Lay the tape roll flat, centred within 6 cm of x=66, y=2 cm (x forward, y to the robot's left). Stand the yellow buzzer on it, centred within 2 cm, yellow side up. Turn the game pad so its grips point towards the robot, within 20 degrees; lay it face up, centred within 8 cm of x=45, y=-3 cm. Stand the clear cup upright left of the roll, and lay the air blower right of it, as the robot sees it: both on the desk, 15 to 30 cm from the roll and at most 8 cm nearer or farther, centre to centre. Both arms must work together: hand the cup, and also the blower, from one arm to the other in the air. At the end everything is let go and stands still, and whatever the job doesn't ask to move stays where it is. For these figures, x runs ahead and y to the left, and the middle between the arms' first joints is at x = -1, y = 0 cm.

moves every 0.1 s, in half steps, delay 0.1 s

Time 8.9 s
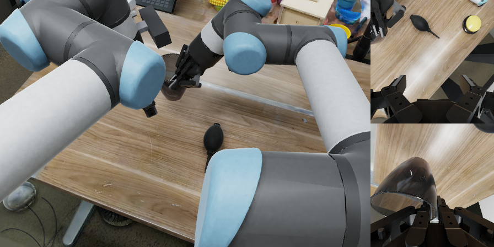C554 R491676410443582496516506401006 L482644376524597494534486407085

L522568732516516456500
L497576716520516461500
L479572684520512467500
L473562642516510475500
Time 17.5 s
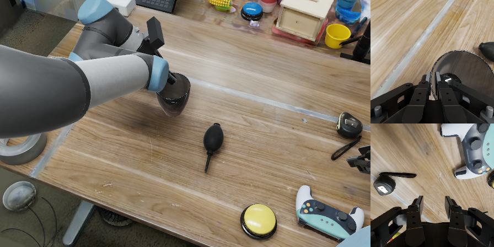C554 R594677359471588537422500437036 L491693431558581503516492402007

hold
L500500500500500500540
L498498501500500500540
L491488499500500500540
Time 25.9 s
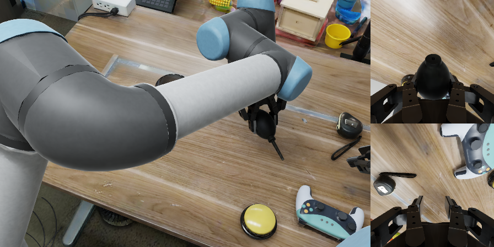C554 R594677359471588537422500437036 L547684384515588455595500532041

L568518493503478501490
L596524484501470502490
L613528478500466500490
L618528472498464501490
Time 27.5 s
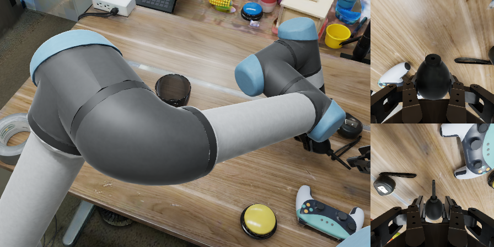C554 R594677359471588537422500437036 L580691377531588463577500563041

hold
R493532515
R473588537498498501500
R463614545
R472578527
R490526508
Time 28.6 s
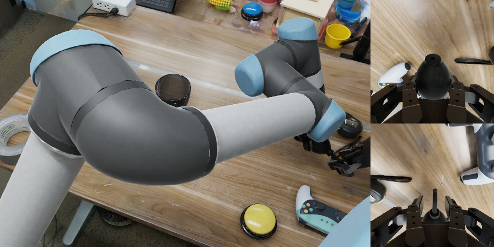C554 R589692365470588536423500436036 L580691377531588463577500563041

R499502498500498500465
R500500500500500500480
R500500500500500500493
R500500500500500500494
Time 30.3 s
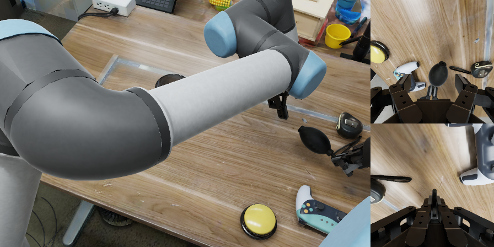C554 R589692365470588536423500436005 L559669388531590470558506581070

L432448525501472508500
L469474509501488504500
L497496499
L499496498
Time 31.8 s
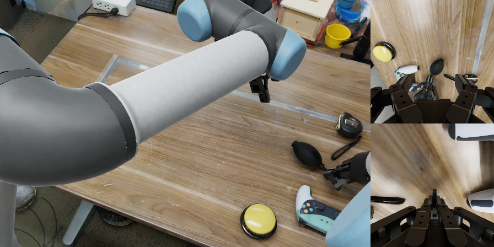C554 R589709365470588536423500436005 L548661392531592476545508589070

hold
R500498500500498500540
R500496500500498500540
R505486496502500499540
R508478493502500499540
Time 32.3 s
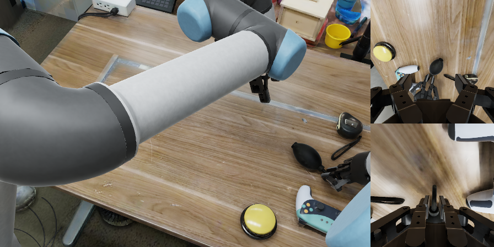C554 R589709364470589535424500435024 L548661392531592476545508589070

R514456486502500499540
R517442481501500502540
R517416483492490490528
R511402490484480480516
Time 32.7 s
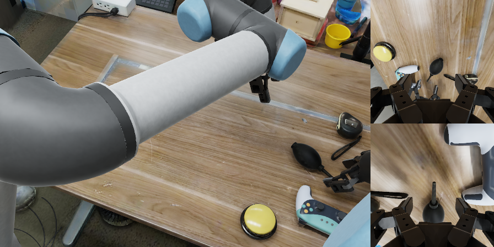C554 R591702361470589535424500435076 L548661392531592476545508589070

R508390497478470470500
R504392499479472471500
R503430501487482481500
R501468502495492491500
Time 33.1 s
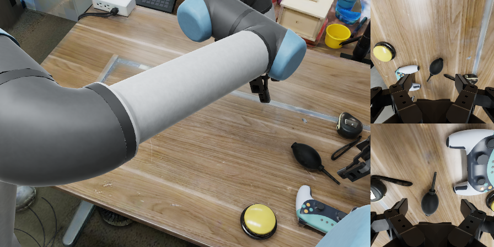C554 R592684360480596520435502424085 L548661392531592476545508589070

R501496502
hold
hold
R499498503
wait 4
L481504511499496503500
L424518538500480506500
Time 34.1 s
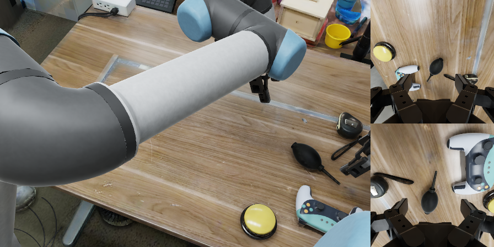C554 R592682360482597518436502423085 L548661393531592476544509589070

L340540571501460515500
L254560591503438520500
L183572589501422525500
L279550553502444516500
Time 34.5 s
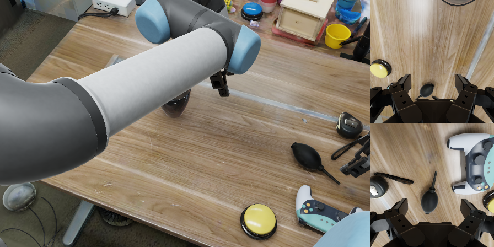C554 R592682360482597518436502423085 L518668404528595484518511598070

L253552528500438519500
L213562500500428523500
L242556498499436520500
L250554467500436519500
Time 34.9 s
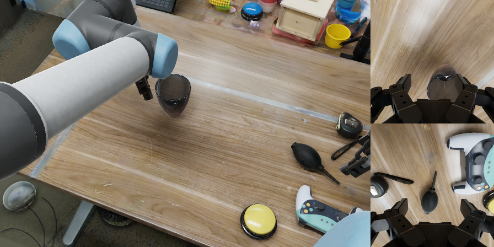C554 R592682360482597518436502423085 L468679409519598495474510596070

L242556434499432520500
L271550436498438518500
L306542423499446515500
L326540412499448515500
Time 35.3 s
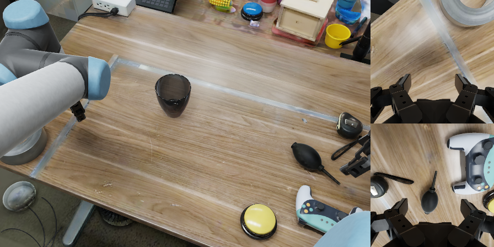C554 R592682360482597518436502423085 L428688399509600499440506580070

L302548387498440518500
L381528424498462511500
L447512466499482504500
L485502493
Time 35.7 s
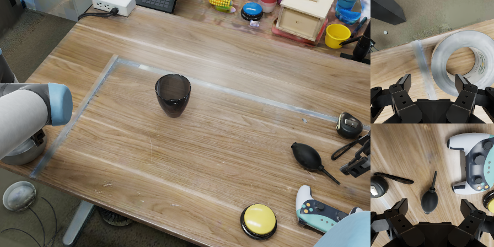C554 R592682360482597518436502423085 L401694384500600500420500560070

hold
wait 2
L497536503
L492600507
L489626504
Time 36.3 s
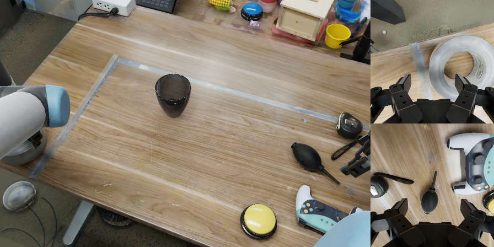C554 R592682360482597518436502423085 L400698384500600500419500558070

L492584501
L497528497
hold
hold
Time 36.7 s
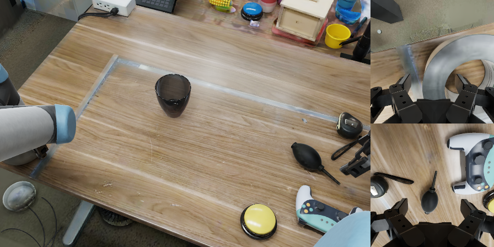C554 R592682360482597518436502423085 L398711384500600500419500558070

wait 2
L502502499500502500460
L502502499500502500460
L500500500500500500460
L500500500498500501460
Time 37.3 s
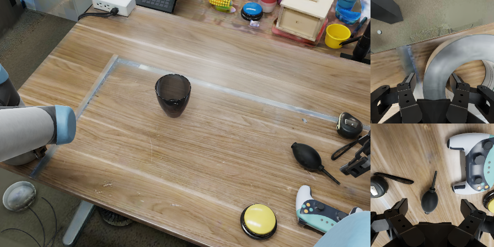C554 R592682360482597518436503423085 L398711384500600500419500559047

L500500500500500500461
L500500500500500500470
L500486500500500500470
L500474500500500500470
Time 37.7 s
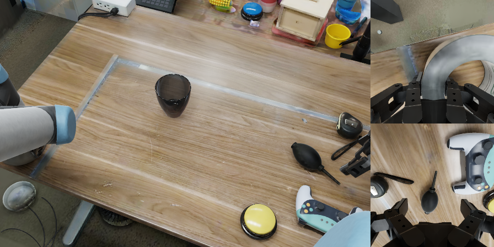C554 R592682360482597518436503423085 L398711384500600500419500559029

L516452503
L529440504
L560428508
L580428509
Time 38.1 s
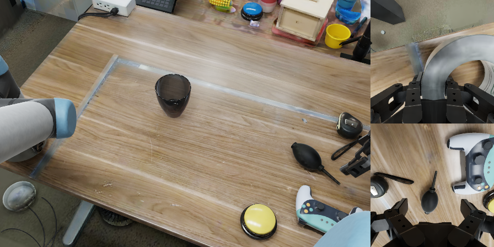C554 R592682360482597518436503423085 L402704383500600499419501559029

L598428511
L598428511
L597428510
L597428510
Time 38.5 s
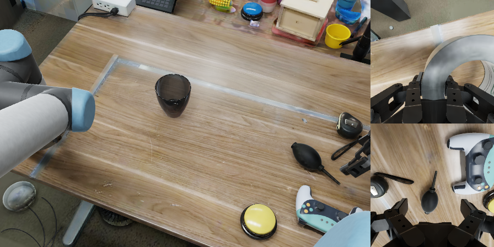C554 R592682360482597518436503423085 L418692385500600499419501559029

L599430509
L600430511
L565452508
L527474505
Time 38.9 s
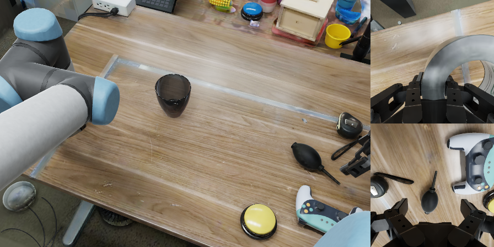C554 R592682360482597518436503423085 L435681386500600499419501559029

L501492502
L501492502
L501492504
L501494502
L501496502
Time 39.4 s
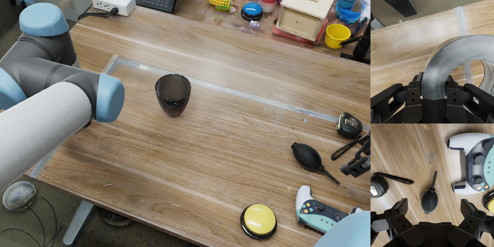C554 R592682360482597518436503423085 L437679386500600500419500559029

hold
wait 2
L522496513
L581490543
L671486578
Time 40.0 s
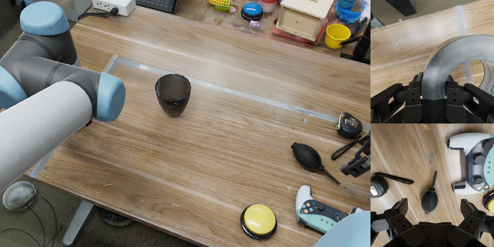C554 R592682360482597518436503423085 L439679387500600500419500559029

L762488594
L695496561
L733502543
L781510519
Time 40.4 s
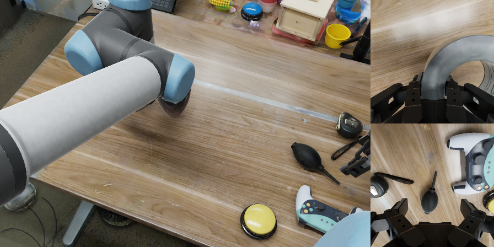C554 R592682360482597518436503423085 L476676401501600501419500559029

L754508514
L746518481
L744524456
L717522460
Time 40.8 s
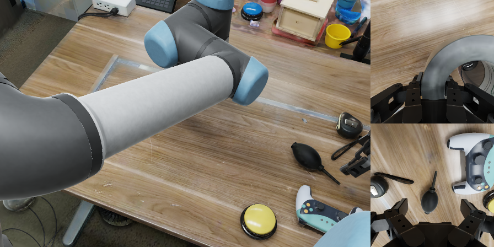C554 R592682360482597518436503423085 L521678402501600501419500559029

L659522451
L600518464
L585514469
L520508491
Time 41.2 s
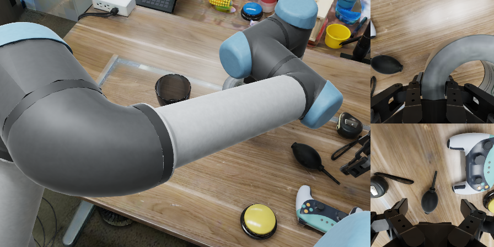C554 R592682360482597518436503423085 L552680394501600501419500559029

L499506498
L499506498
L499506498
hold
